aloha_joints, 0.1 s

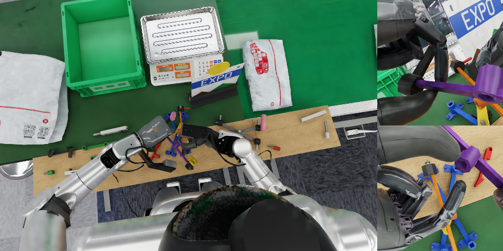R joints -8 0 29 -95 0 35 34, 288 20 161, -44 83 -33, 75 15 -64, 25, tips 66 138 105, 67 143 131, 26 100 80, 23 99 84, 8 124 87. L joints -31 27 -62 -97 -62 -14 -10, 316 71 144, 24 -29 -93, -47 80 -37, 5, tips 35 -139 96, 21 -129 141, -11 -109 87, -17 -111 85, -26 -133 88. Camera 155 10 1008, 22 -3 -98, -13 -99 0
[-0.547, 0.477, -1.073, -1.695, -1.081, -0.242, -0.168, 0.04, 0.035, -0.139, 0.096, 0.021, -0.129, 0.141, -0.011, -0.109, 0.087, -0.017, -0.111, 0.085, -0.026, -0.133, 0.088, -0.138, 0.006, 0.503, -1.651, 0.002, 0.612, 0.591, 0.24, 0.066, 0.138, 0.105, 0.067, 0.143, 0.131, 0.026, 0.100, 0.080, 0.023, 0.099, 0.084, 0.008, 0.124, 0.087]

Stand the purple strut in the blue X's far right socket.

[-0.547, 0.477, -1.073, -1.695, -1.081, -0.242, -0.168, 0.00, 0.035, -0.139, 0.096, 0.021, -0.128, 0.141, -0.011, -0.109, 0.087, -0.017, -0.111, 0.085, -0.026, -0.133, 0.088, -0.149, 0.005, 0.534, -1.630, -0.006, 0.589, 0.586, 0.29, 0.066, 0.139, 0.104, 0.067, 0.143, 0.131, 0.026, 0.100, 0.080, 0.023, 0.099, 0.084, 0.008, 0.124, 0.087]
